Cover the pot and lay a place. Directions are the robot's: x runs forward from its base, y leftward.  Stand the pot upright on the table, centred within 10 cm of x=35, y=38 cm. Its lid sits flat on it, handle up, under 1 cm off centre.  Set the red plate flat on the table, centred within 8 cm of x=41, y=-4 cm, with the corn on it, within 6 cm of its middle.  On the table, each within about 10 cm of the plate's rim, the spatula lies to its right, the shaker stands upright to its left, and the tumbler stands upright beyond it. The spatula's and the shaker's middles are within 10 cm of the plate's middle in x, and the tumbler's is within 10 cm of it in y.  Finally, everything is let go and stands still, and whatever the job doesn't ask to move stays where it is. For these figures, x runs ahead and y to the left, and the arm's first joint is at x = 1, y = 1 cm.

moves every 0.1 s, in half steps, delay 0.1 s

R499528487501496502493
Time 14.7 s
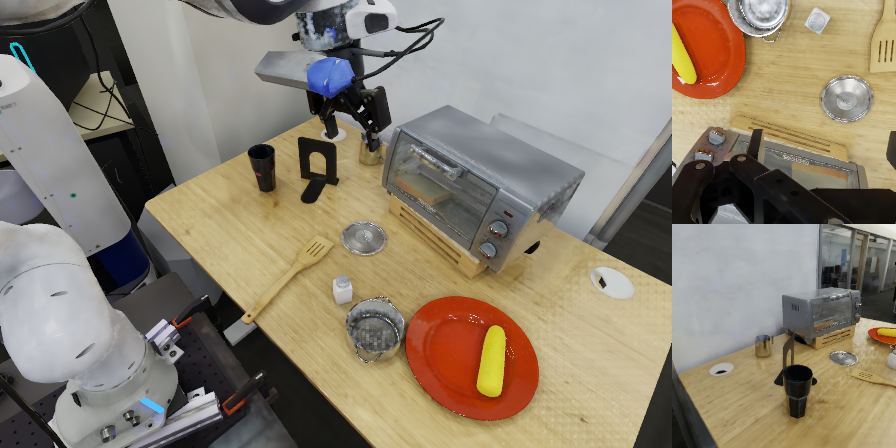C545 R505591383519598496428517568088e394526315

R498556473500492504493
R498600453501484506483
R496634437502478508489
R492654426504472511480
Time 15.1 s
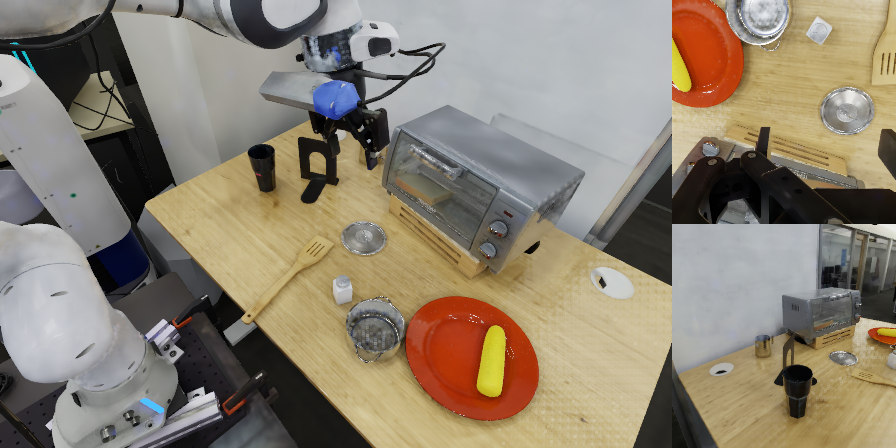C545 R506603377516599496424515564069e395526314

R488660422505468513489
R487658425505464513479
R487658429505464513488
R489658433505464513483
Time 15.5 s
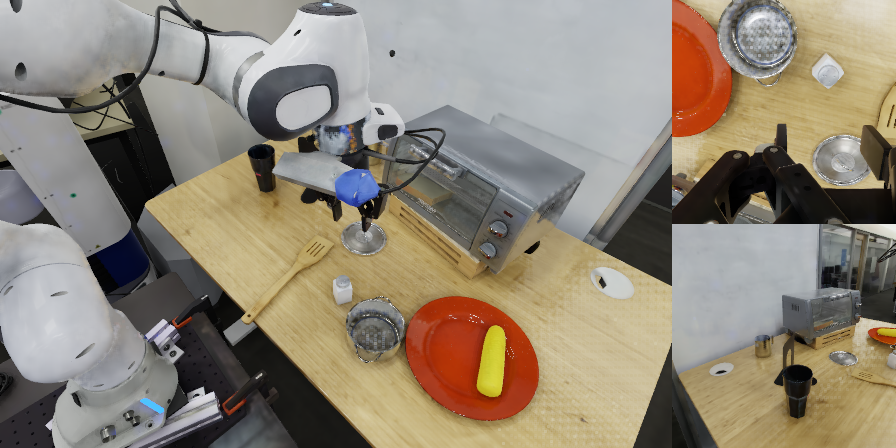C545 R504628364508600498414508550047e397526313

R492660433503466514493
R496658437502470512495
R500656440501474511500
R502630455503482505500
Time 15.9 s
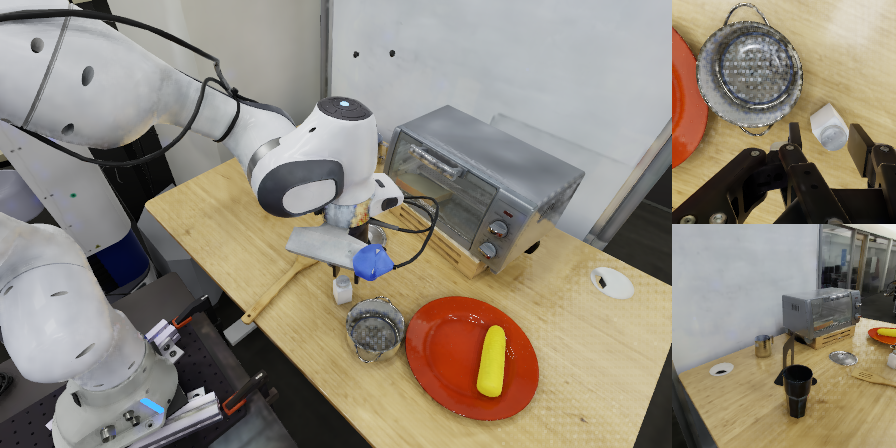C545 R502649354502600499407502538040e404526316

R505606469503490501500
R508562486502494499500
R508530498
R509506504
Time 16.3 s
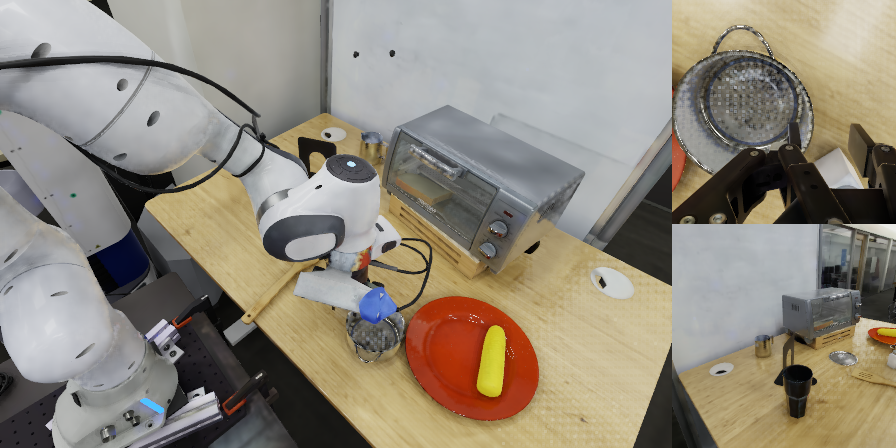C545 R501665348499600497405500533040e413527322

R508496507
R508494507
R508494507
R506496506
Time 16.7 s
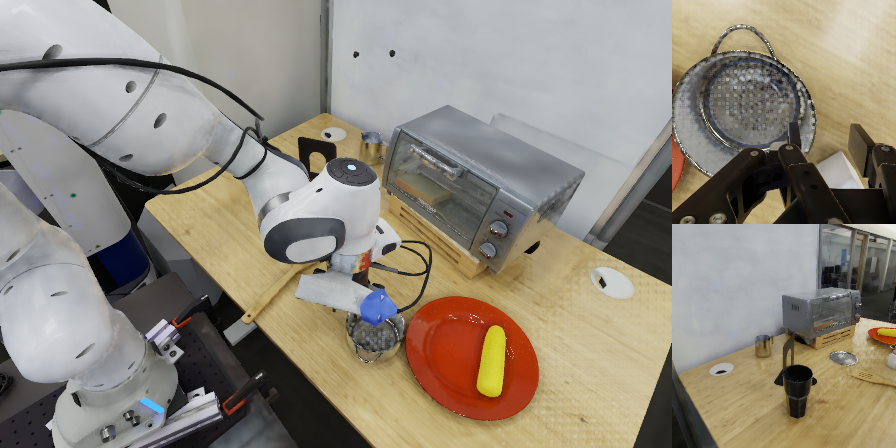C545 R502665349500600498405500532040e414527323

R504496502
R501496502
R501498502
hold
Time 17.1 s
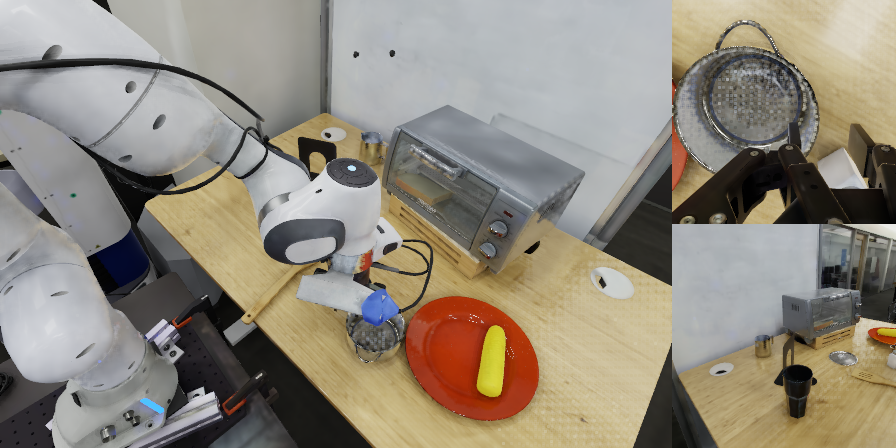C545 R503665349500600499405500532040e414527323

hold
hold
hold
R502520499500504500500
R502544499500506500500
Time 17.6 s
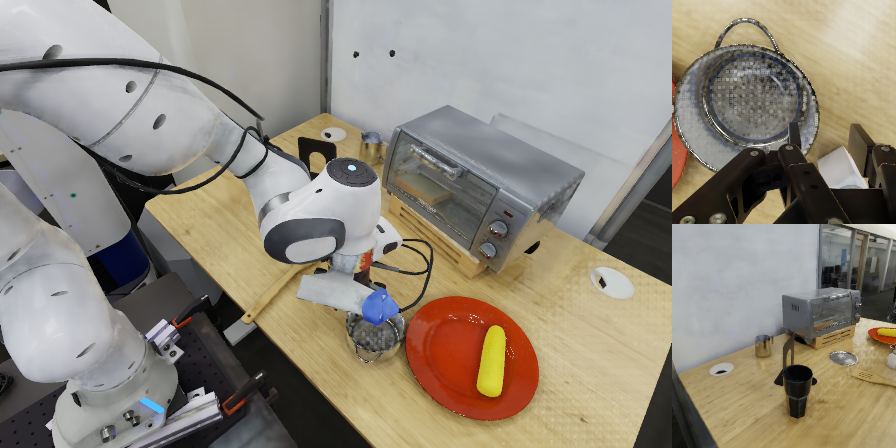C545 R503665349500600500405500532040e415527323

R502560499500506500500
R501574497
R500568496
R501556495
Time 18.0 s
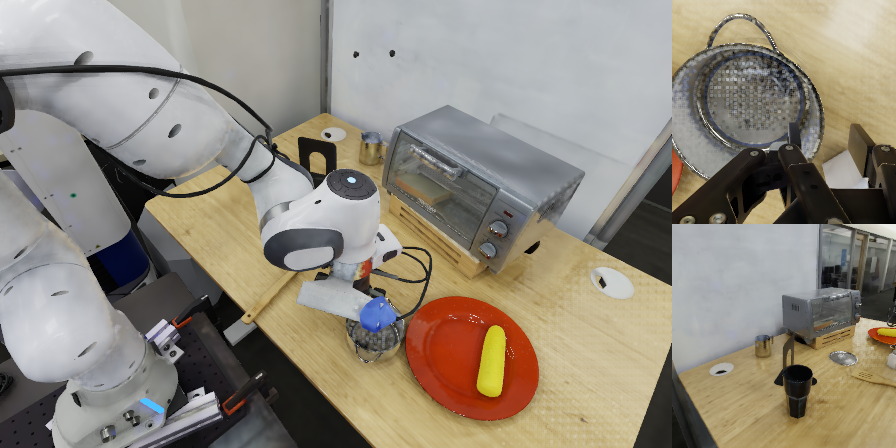C545 R503672350501600501406500535040e418528326

R501538495
R501524497
R501516497
R502512499
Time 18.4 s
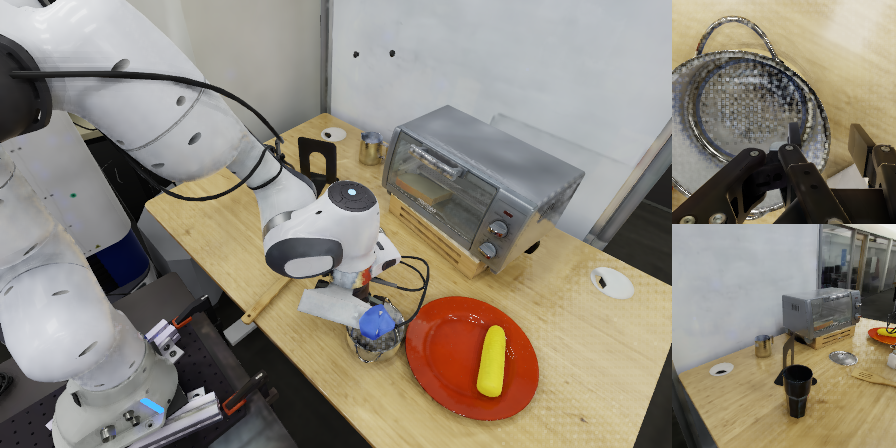C545 R503675349500600500406500535040e422529329

R502512499498502501460
R502512499498502501460
R502510499498500501463
R502508499498500501473
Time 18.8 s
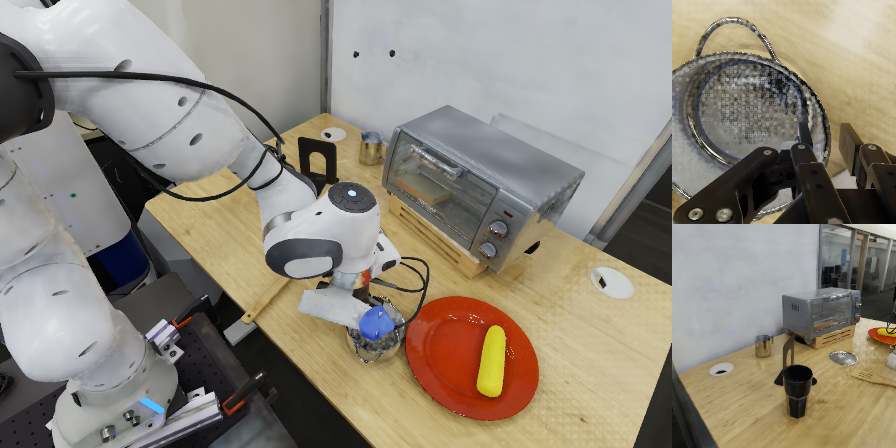C545 R503676349500600500406500535021e422529329

R503504501498500501483
R501502502500500500493
R499502503500500500495
R498502501500500500495
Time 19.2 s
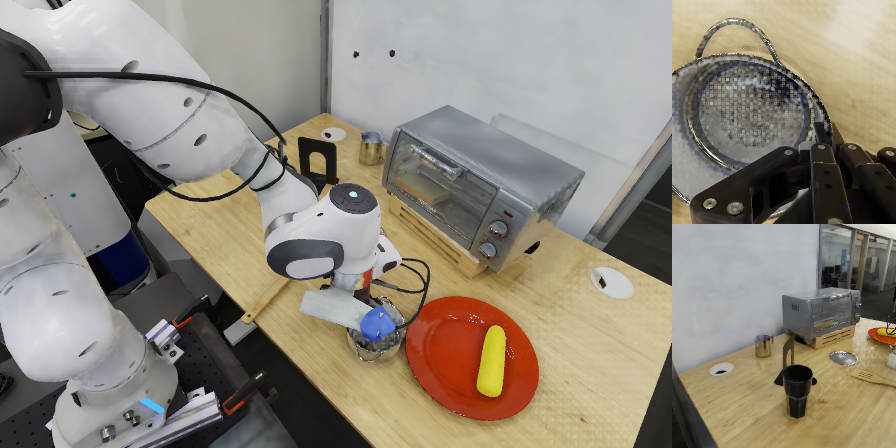C545 R504676349500600500406500535005e422529330

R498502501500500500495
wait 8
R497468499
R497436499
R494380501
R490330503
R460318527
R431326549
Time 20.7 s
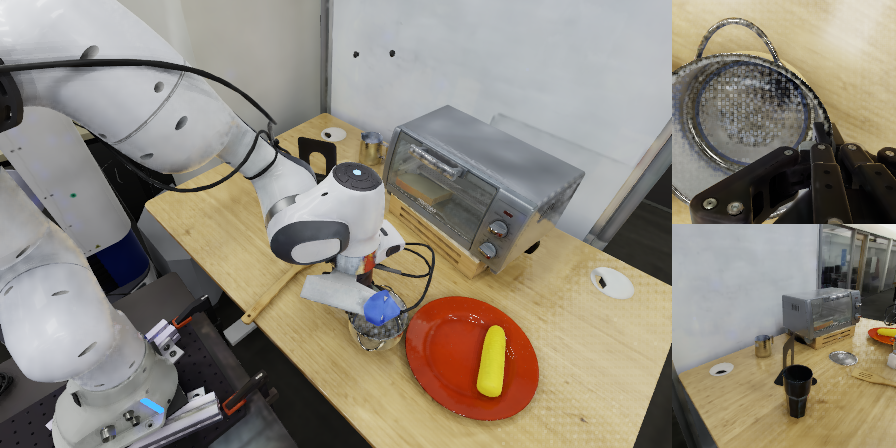C545 R504662353500600500406500534005e414527324

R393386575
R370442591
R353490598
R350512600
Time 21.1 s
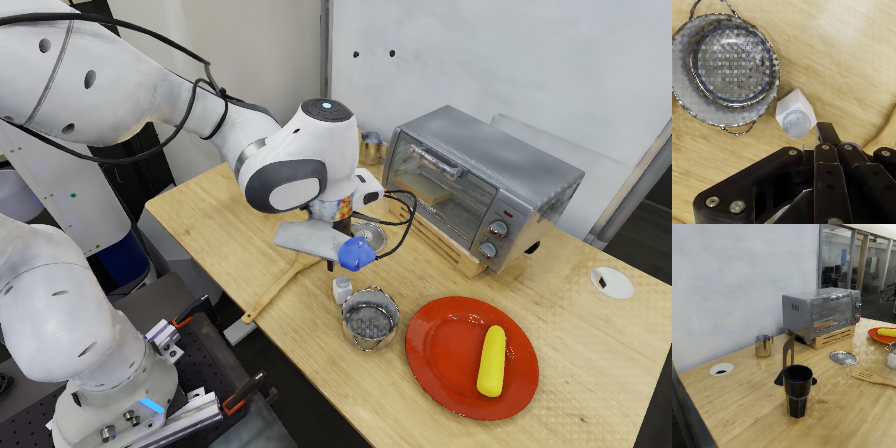C545 R489650369500600501406499534000e401526315

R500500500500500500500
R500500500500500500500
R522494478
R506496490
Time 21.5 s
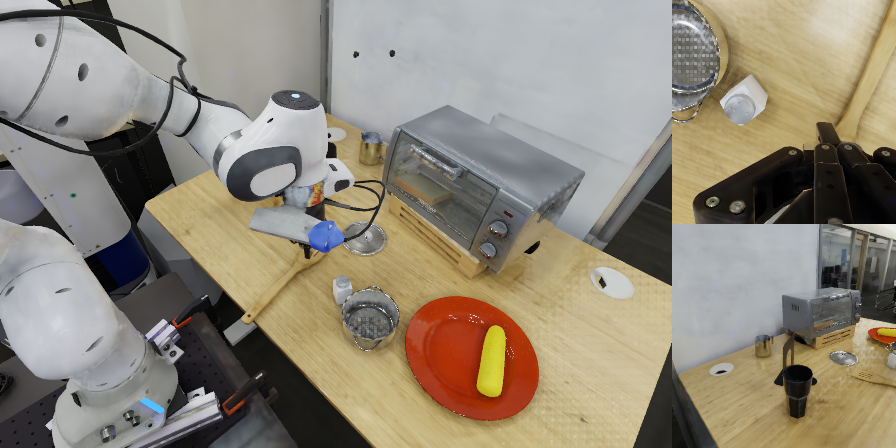C545 R483652373499600500406499534000e399526315

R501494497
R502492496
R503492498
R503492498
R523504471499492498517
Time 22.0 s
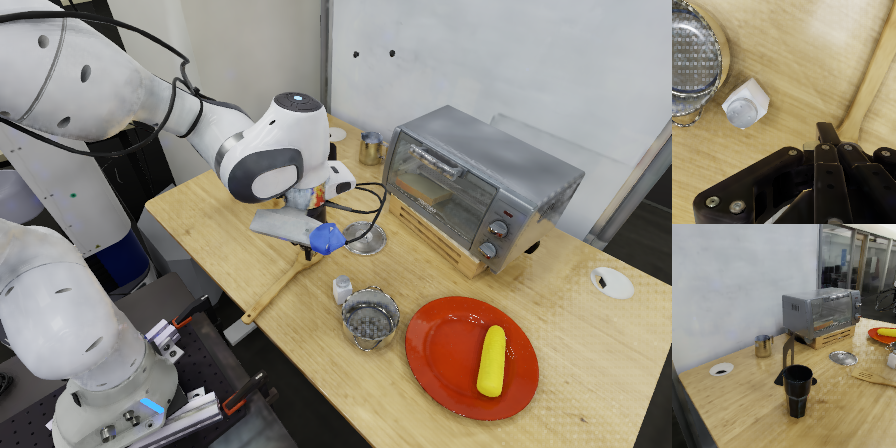C545 R483652373499600500406499534000e400526315

R544516445499486498517
R575540406499474498537
R597560380498466497527
R590570388496474498519
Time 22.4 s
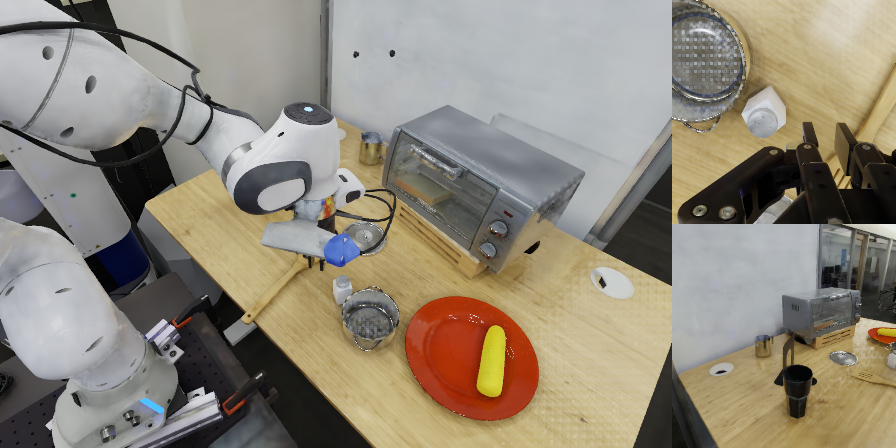C545 R491655364500600502403499524030e403526316

R576570408495484499510
R548550447493490500500
R528530477496494500500
R516514496
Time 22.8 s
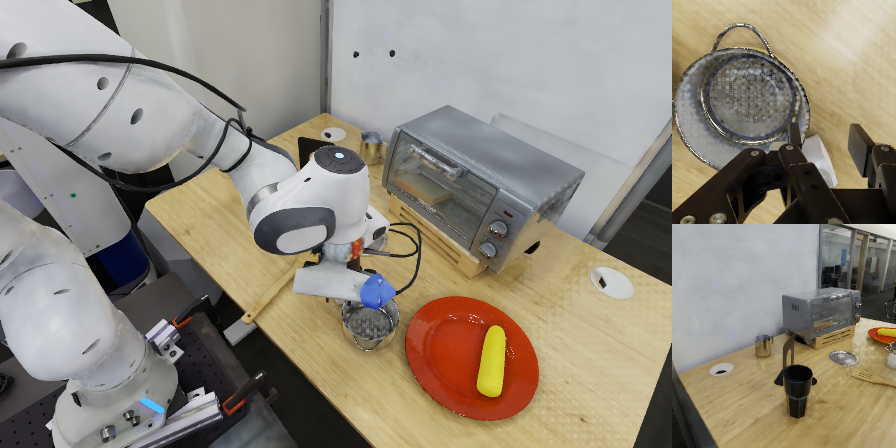C545 R499663352500600499402500518040e410526319

R511504499
R507502500
R504502500
R504502500
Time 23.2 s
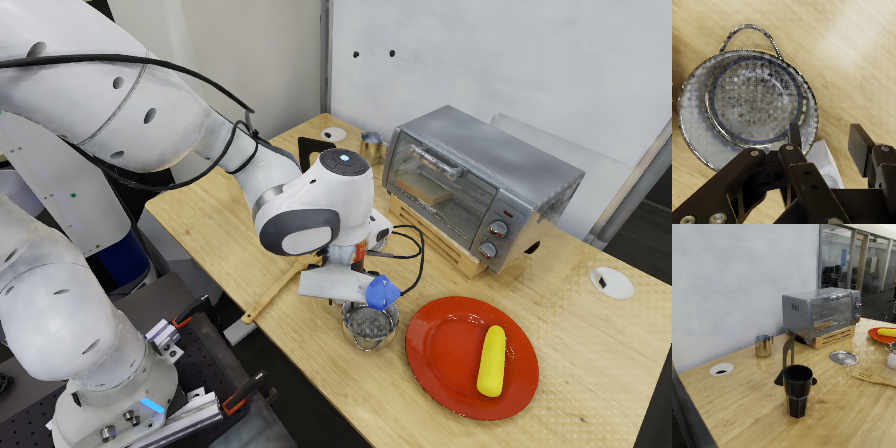C545 R500664352500600499401500517040e412527321

R502502499
hold
hold
hold
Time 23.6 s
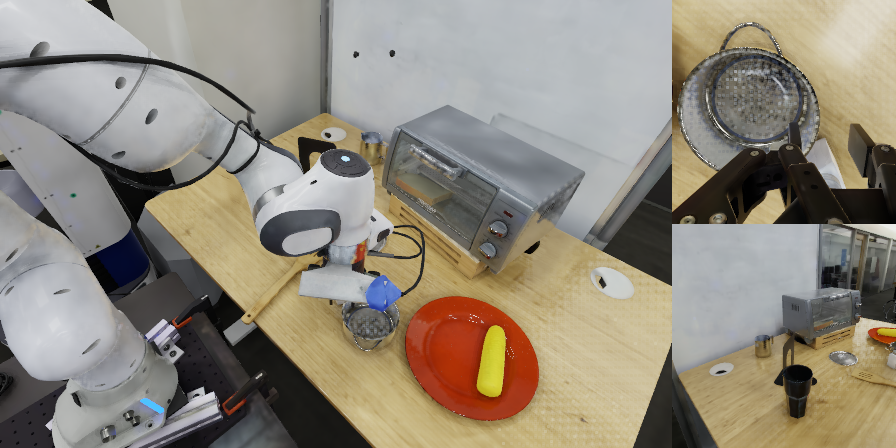C545 R500664353500600500401500517040e412527321

hold
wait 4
R502526503500506500500
R503552505500510500500
R501568506500512500500
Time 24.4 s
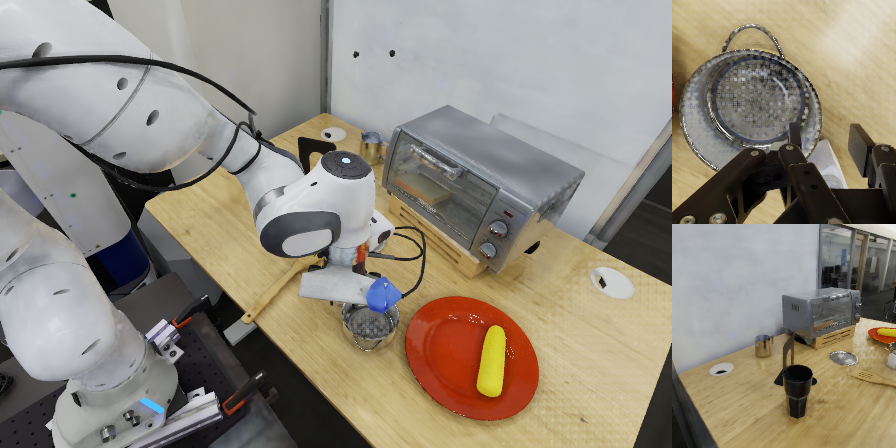C545 R501665353500600501402500519040e414527323

R499576505498510501500
R496564505497506499500
R497548506
R495528507
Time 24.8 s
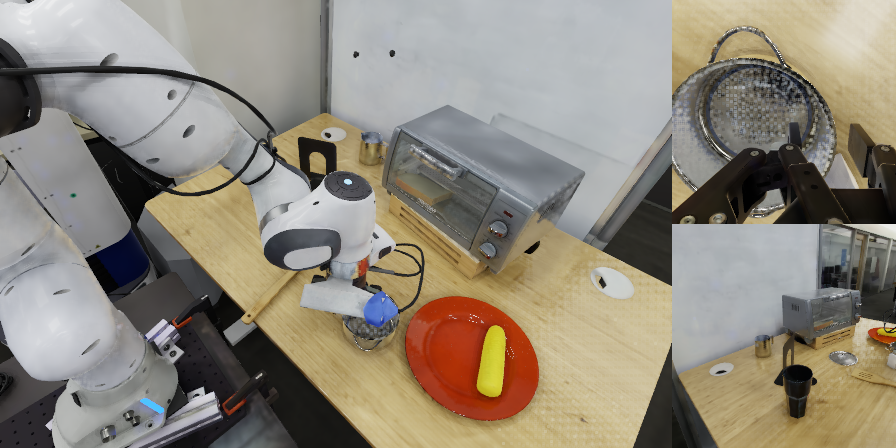C545 R502675352501600499403501524040e420529329

R493514508
R493504508
R495500507
R493498508501498502460
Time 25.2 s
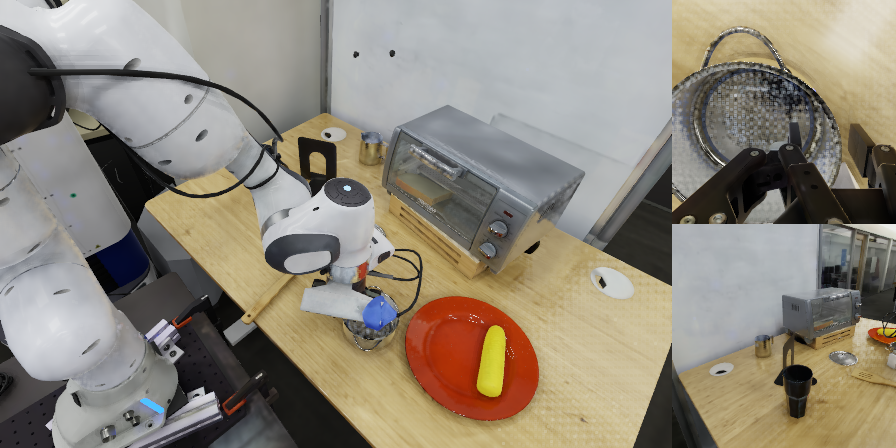C545 R502677352501600499403501524040e422529331

R493500508501498502460
R494500506501498502463
R495500503500500500473
R496498500500500500484
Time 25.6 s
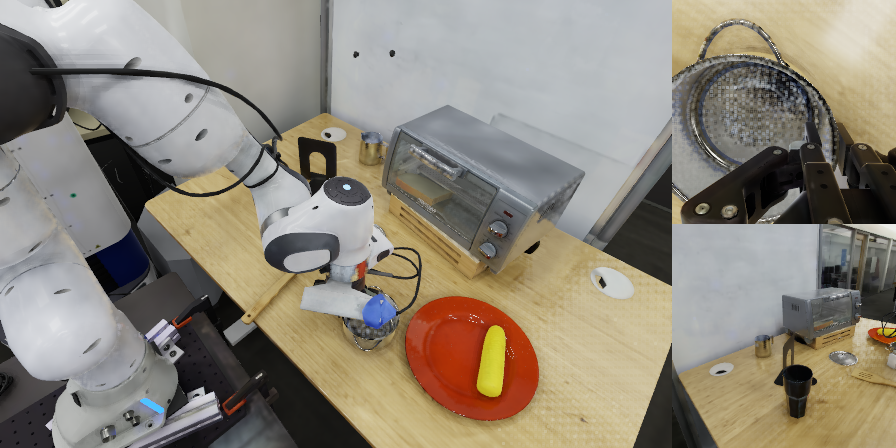C545 R501677354501600500403501523006e422529331

R496498498500500500494
R498498497500502500495
R498498497500502500495
R498498497500502500495
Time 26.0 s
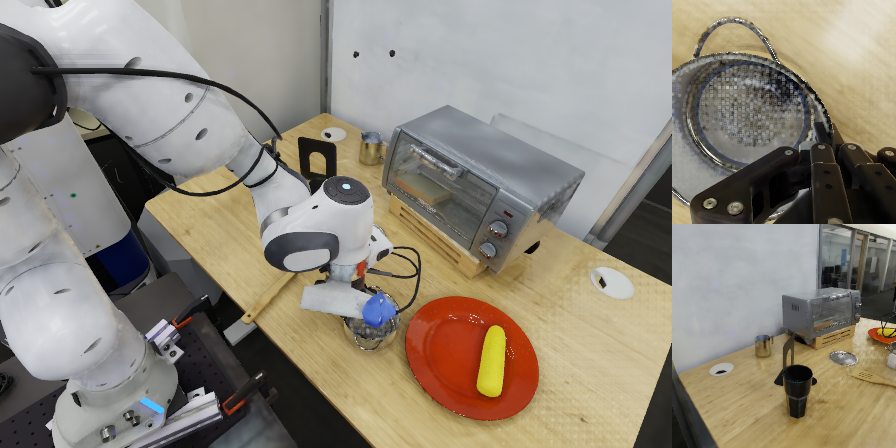C545 R501677354501600500403501523004e422529331

hold
hold
hold
hold
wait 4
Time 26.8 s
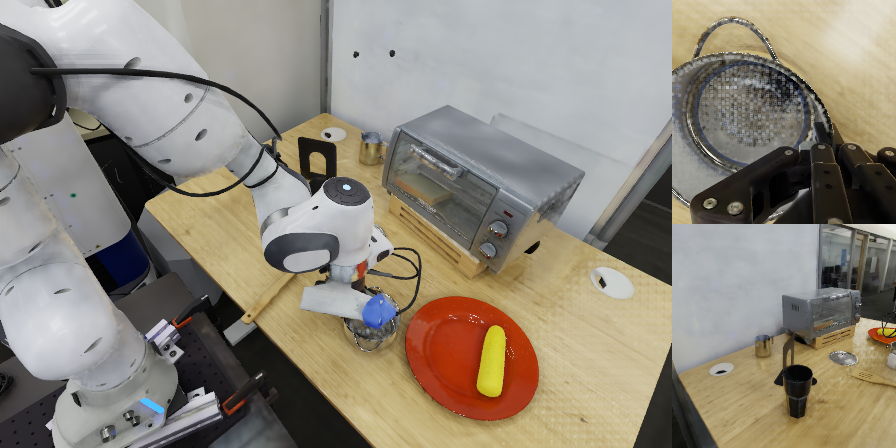C545 R501677353501600500403501524004e422529331

hold
R498466501
R500434500
R500380500
R500336500
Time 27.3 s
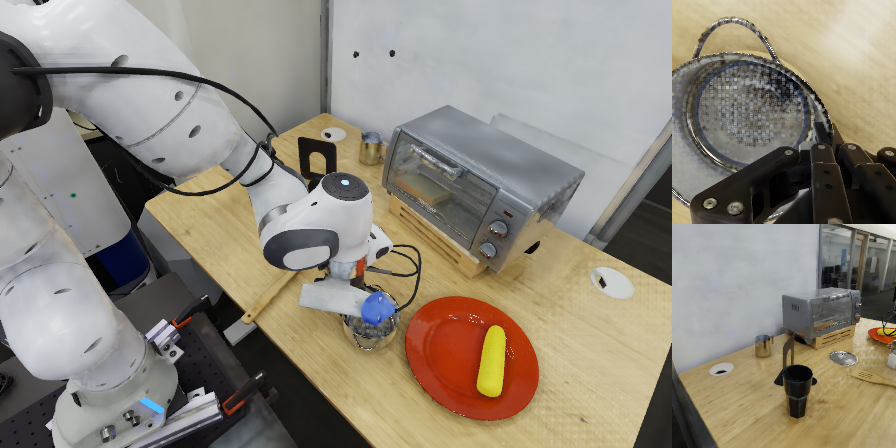C545 R501672354500600499403501524004e417528326

R488312511
R477304520
R439358554
R408416580
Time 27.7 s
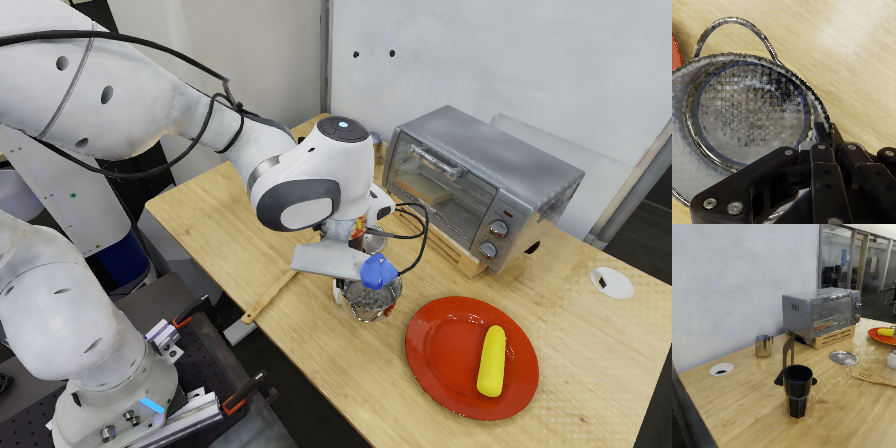C545 R498649357500600501403500524004e404526314

R384476603
R371516613494498501495
R366534616
R369538621
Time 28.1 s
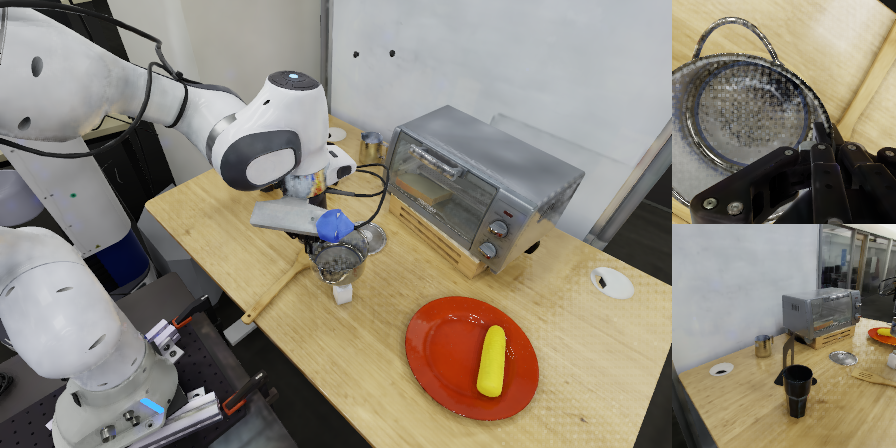C545 R481644372500600500403500523004e394527308

R374536625
R377534628
R378534630
R379538631
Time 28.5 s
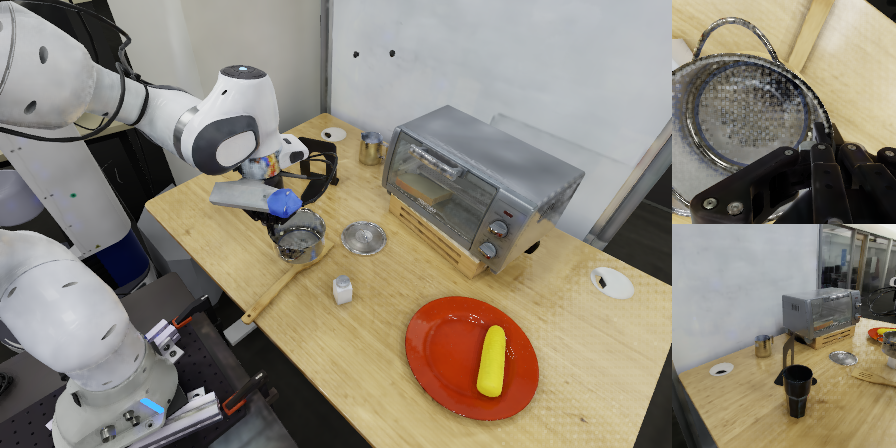C545 R461649390500600498403501523004e393527310

R379542634
R378546637
R378548641
R378548648
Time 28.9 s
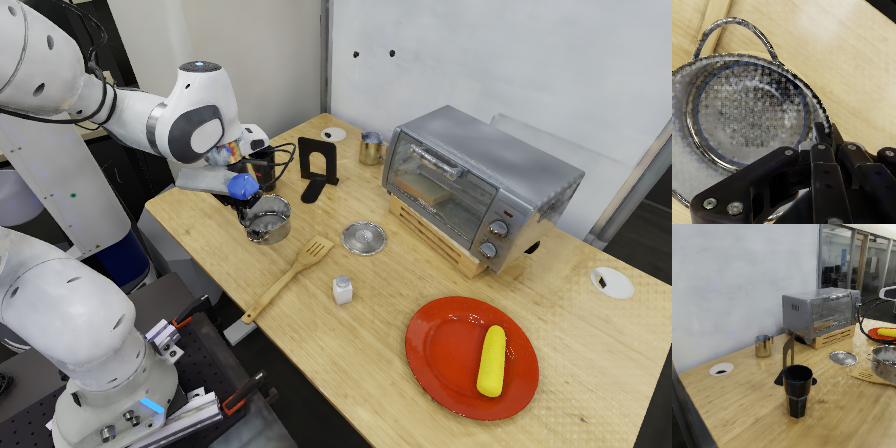C545 R438654409502600500403502523004e395526318

R376548654
R373550656
R372552654499502505495
R372554654
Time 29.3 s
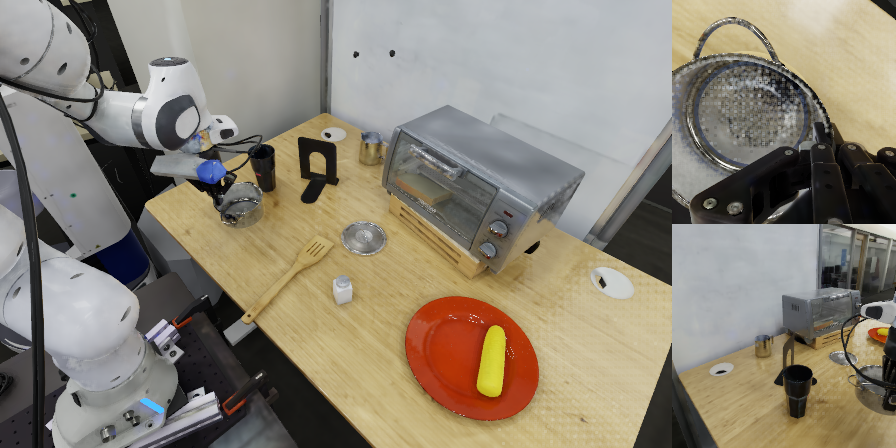C545 R419659428502600500403502523004e399527332

R389556640
R404560626
R429564601
R447566581
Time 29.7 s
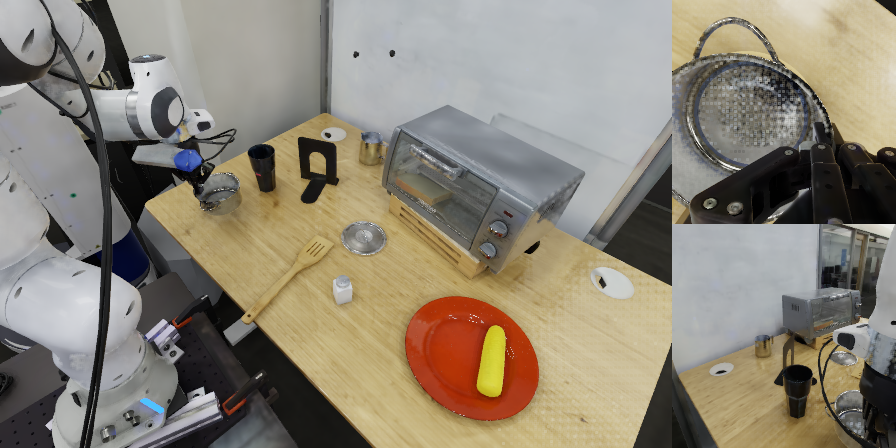C545 R404665443502600500403502524004e402530346

R465564559
R477560545
R485552534
R489544529
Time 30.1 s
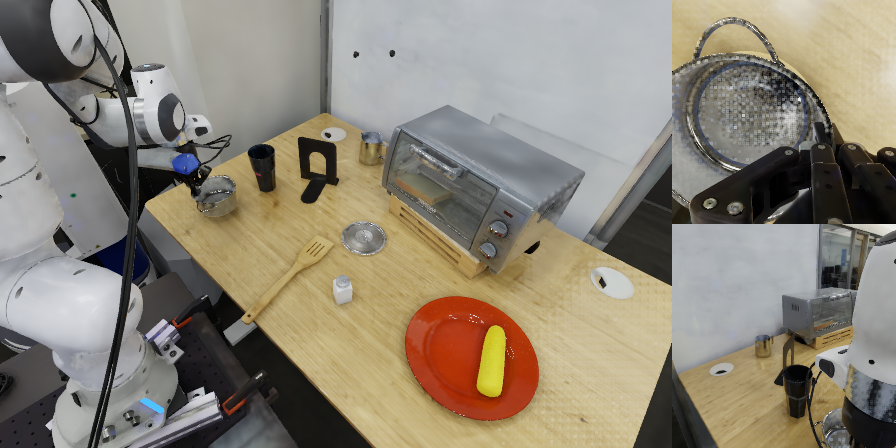C545 R401672447502600499403502524004e405533355

R492536526
R493530525
R495522524
R494518522
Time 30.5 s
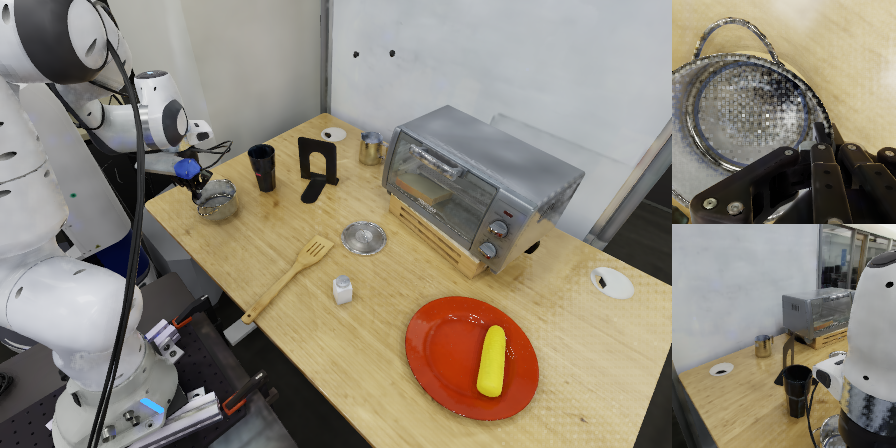C545 R400675448501600499403501524004e406534358

R494516522
R494514522
R494514522
R495514519
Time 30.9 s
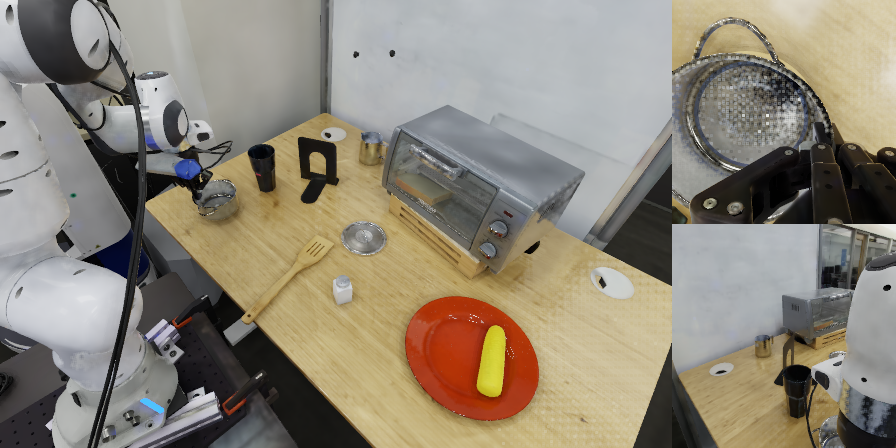C545 R400676449501600499403501524004e406535359

R496512514
R497508506
hold
R498504497
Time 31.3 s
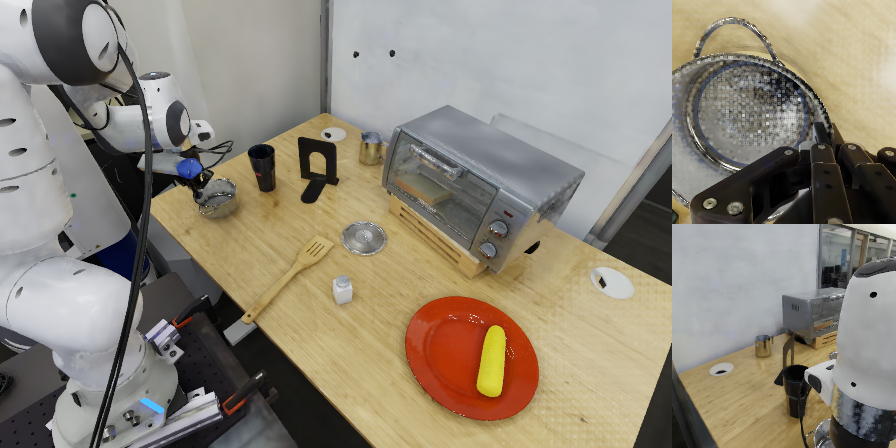C545 R400677451501600499403501524004e407536361

R500504496
R500504496
R500504496
R500504496
R500504496
R500504496
R500502496
R500500496500500500539
R500496496500500500539
R500496496500500500538
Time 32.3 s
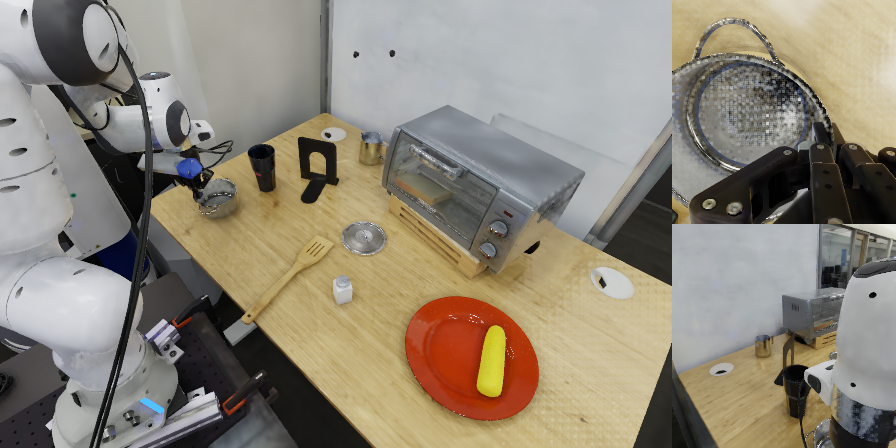C545 R399678451500600499403501524016e407536361

R501492497500500500528
R501466502503500501518
R501444502503500501509
R515410498
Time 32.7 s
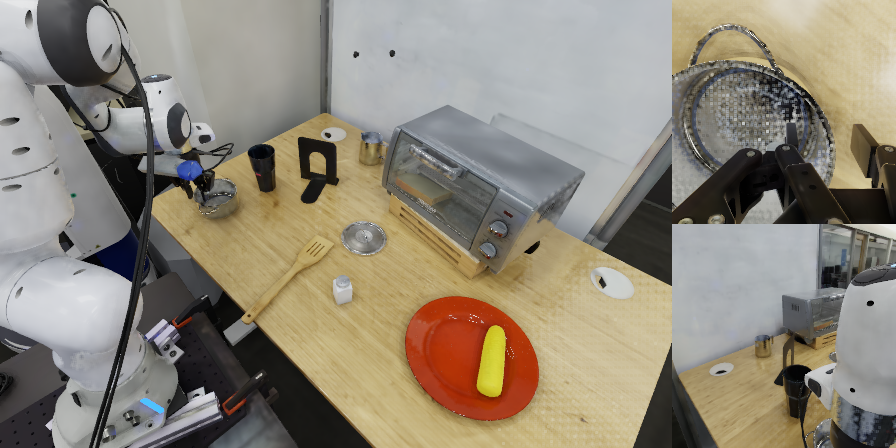C545 R399678451500600499403501524044e407536361

R526380490
R578386467498492501500
R623406450498488501500
R660440434498484501500
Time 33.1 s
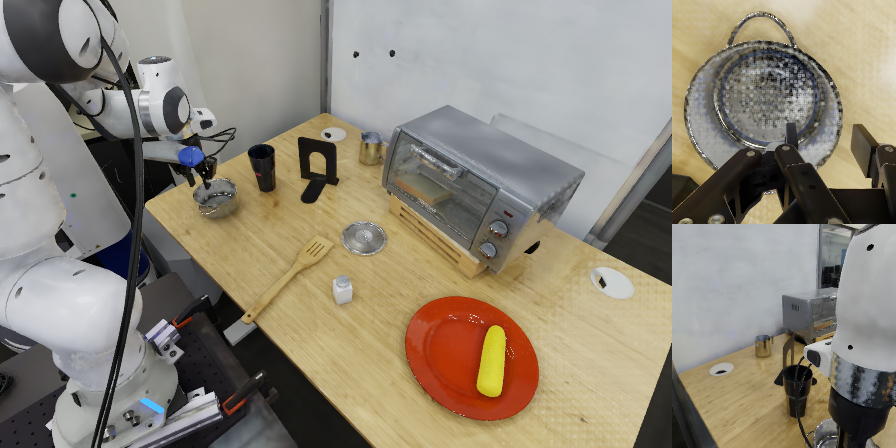C545 R408665451501600500403501522044e406533354

R677468422498482501500
R675486418497478502496
R668494422498476504500
R662494428500476504495
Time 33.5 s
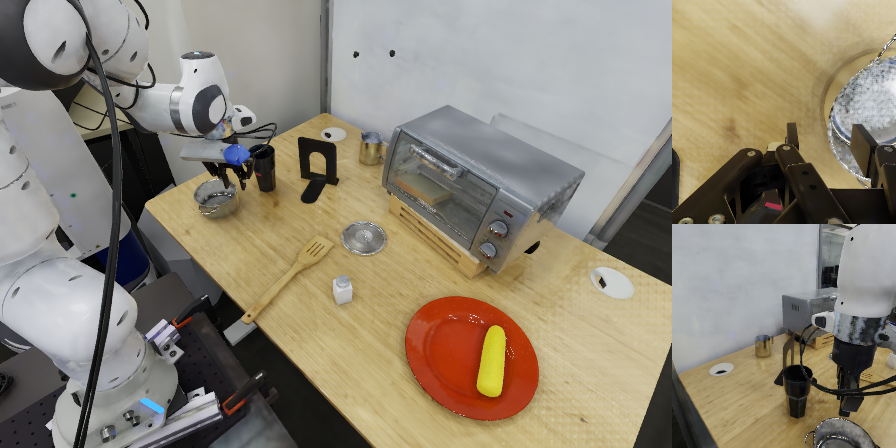C545 R437664441502600499401502514040e410531348

R658494435500476504500
R659496439502474503500
R660500445503474505500
R664504452503474505500
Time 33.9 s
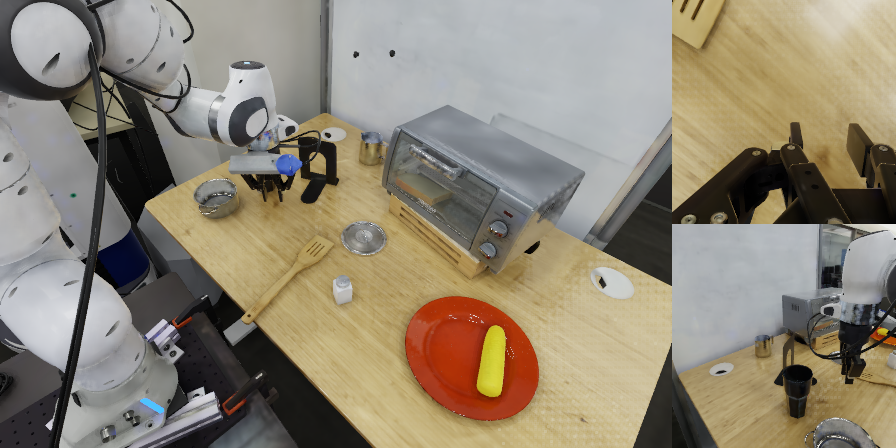C545 R460665431503600498400503504038e415531347

R669506461505474504500
R673510463505476504500
R674510465503478505500
R671516469503480505500
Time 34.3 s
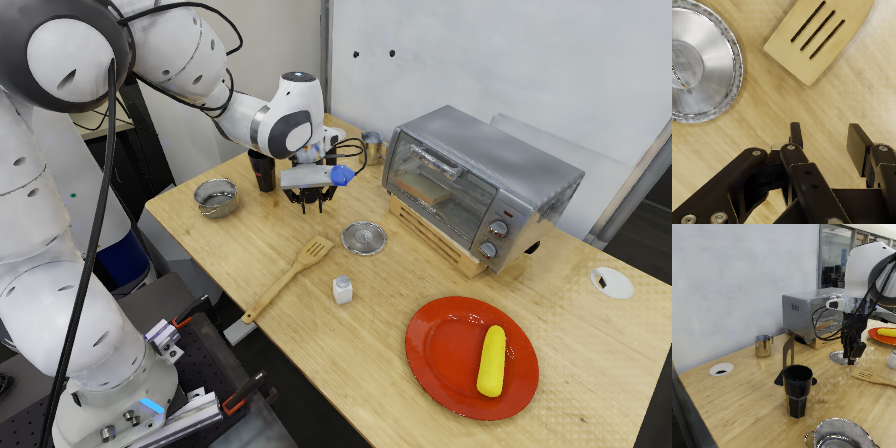C545 R490667421503600498400503491038e424534348

R668518468504480507500
R635524478504486507500
R603526487502490508500
R557516502502494508500
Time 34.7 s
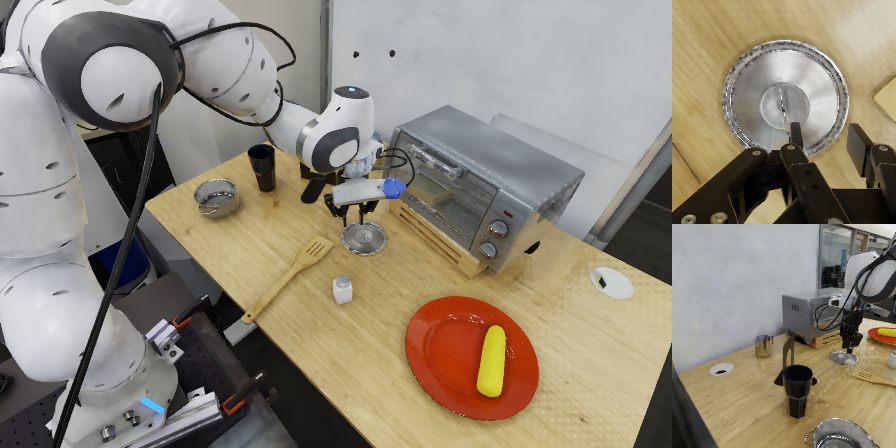C545 R513672414504600498401503485038e434540351

R523502512502496508500
R504490516504496507500
R498482513504496507500
R497480511504496507500
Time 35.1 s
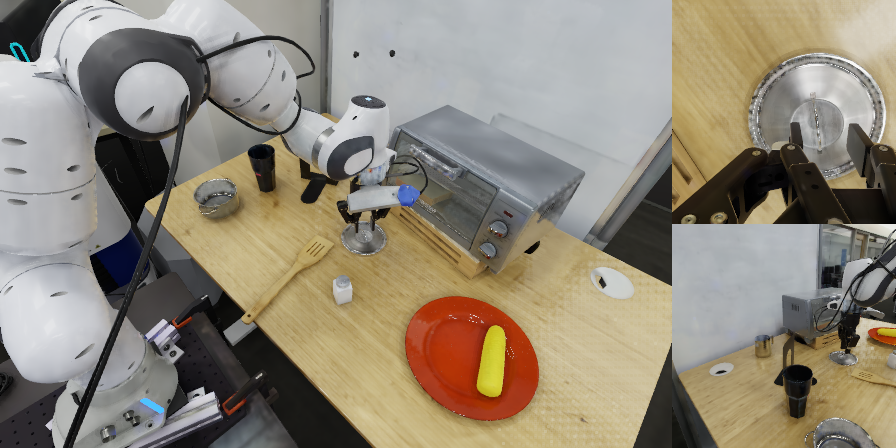C545 R516674414503600498401503484038e438543353

R494482510504498507500
R496484509503498505500
R496488505
R496492500
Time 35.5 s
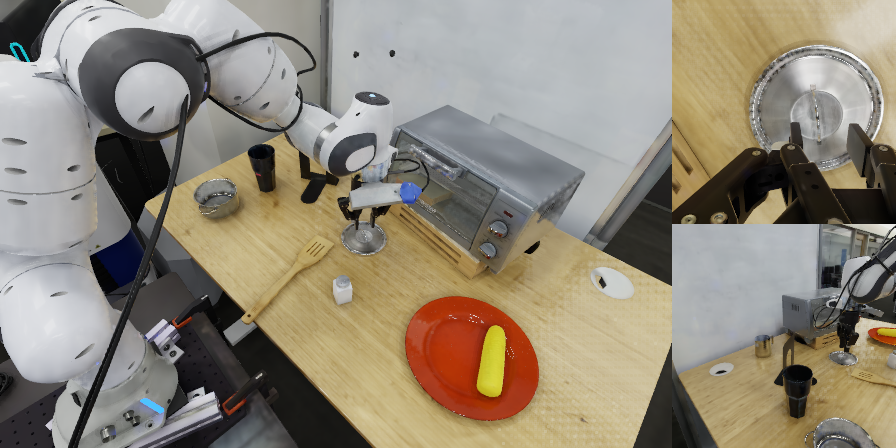C545 R516673415501600499401501484038e438543353

R498496497
R500498496
R500496496
R498496497
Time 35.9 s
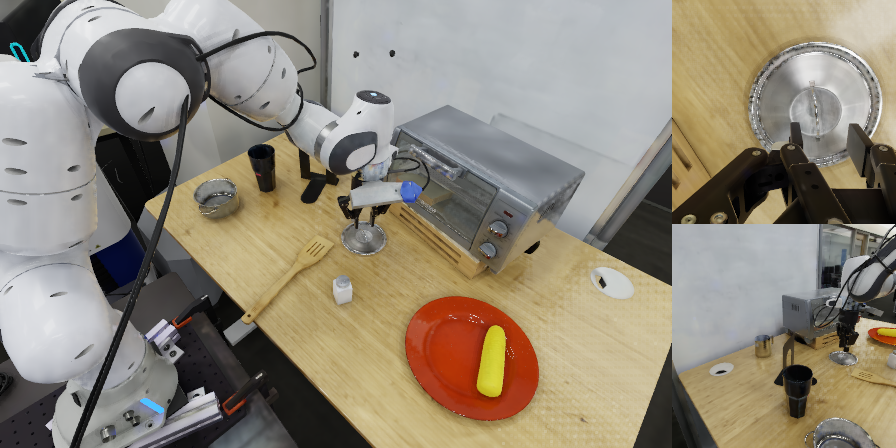C545 R516672415500600499401500483038e439543353

R496498498
R496498498
R496500498
R498500497
